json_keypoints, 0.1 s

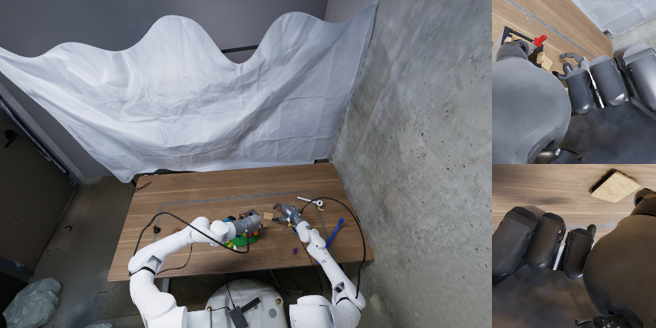R 599 -218 53, 16 46 -87, -96 27 -4, 60, tips -77 -131 221, -77 -205 222, -31 -144 124, -10 -148 121, 4 -149 111. L 483 -50 273, 88 8 -47, 6 -100 -5, 53, tips -58 130 228, -56 195 230, -23 143 133, -4 147 129, 11 154 118. Camera -90 -40 1311, 67 -1 -75, -6 -100 -3
{"right": {"points": [579.5, -272.7, 157.6, 637.5, -228.5, 54.2, 560.4, -207.2, 51.1], "thumb": [-77.1, -131.4, 220.9], "index": [-77.3, -205.1, 222.1], "middle": [-31.4, -143.9, 124.3], "ring": [-9.9, -148.2, 121.3], "little": [4.3, -149.5, 110.8]}, "left": {"points": [377.1, -59.6, 328.9, 484.9, -86.9, 270.9, 480.4, -13.9, 274.4], "thumb": [-57.7, 130.0, 228.4], "index": [-55.5, 194.5, 229.6], "middle": [-22.8, 143.2, 133.2], "ring": [-3.5, 147.1, 129.3], "little": [10.6, 154.4, 117.5]}}

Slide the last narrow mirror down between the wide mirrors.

{"right": {"points": [581.3, -272.9, 155.1, 638.7, -228.3, 51.7, 561.8, -207.0, 49.0], "middle": [-31.4, -144.0, 124.1], "ring": [-9.9, -148.0, 121.6], "little": [4.2, -149.7, 110.6]}, "left": {"points": [377.1, -59.6, 328.8, 485.0, -88.0, 270.7, 480.3, -12.5, 274.4], "thumb": [-57.6, 130.1, 228.3], "index": [-55.4, 194.4, 229.5], "middle": [-22.8, 143.3, 133.0], "little": [10.5, 154.5, 117.4]}}
